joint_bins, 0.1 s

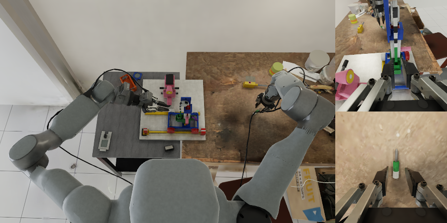R joints -128 -60 29 67 -149 -32 27, 534 -451 34, 2 2 -100, -81 -59 -3, 33. L joints -2 -38 46 -89 -52 8 57, 468 22 190, -3 -87 -49, -100 3 1, 13. Camera -7 4 1229, 40 2 -91, 1 -100 -1

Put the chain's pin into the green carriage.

126 128 128 127 128 128 127 85 128 128 128 128 128 128 128 32
